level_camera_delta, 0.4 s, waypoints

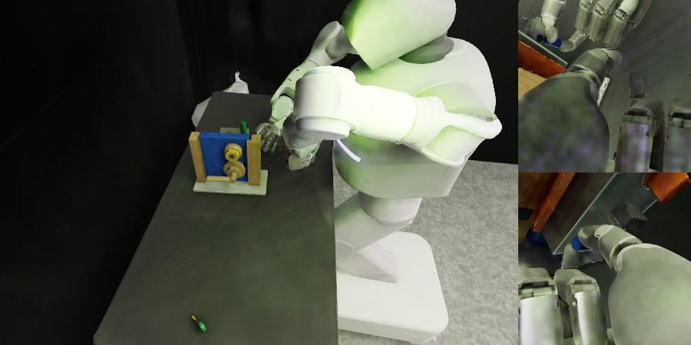R -34 743 824, -51 6 -86, -14 -99 2, 9, tips -46 -83 194, -44 -98 193, -29 -73 101, -9 -76 96, 11 -84 87. L 85 719 799, -31 41 85, 55 81 -19, 20, tips -43 82 194, -43 110 193, -23 80 98, -2 81 92, 15 86 84. Camera 826, 0 72 70, 100 0 0

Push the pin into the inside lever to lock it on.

R494500501500498499491t500500500i500499500 L500500500500500500501m500500500
